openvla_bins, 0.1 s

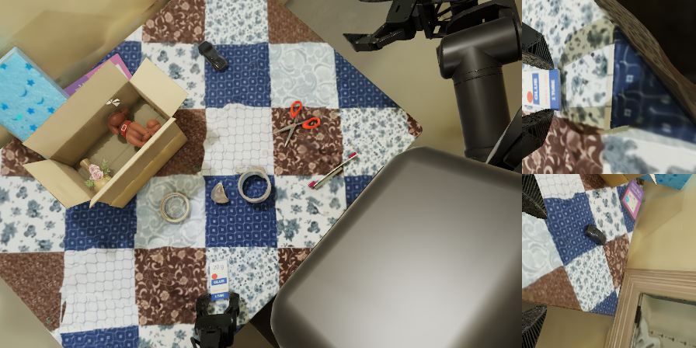R 191 -356 825, -74 -23 63, 40 -90 15, 95. L -111 319 962, -4 -30 95, -100 9 -2, 48. Camera 1015, 0 -17 -98

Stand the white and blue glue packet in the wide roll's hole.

128 128 128 128 128 128 255 129 123 116 119 126 118 93
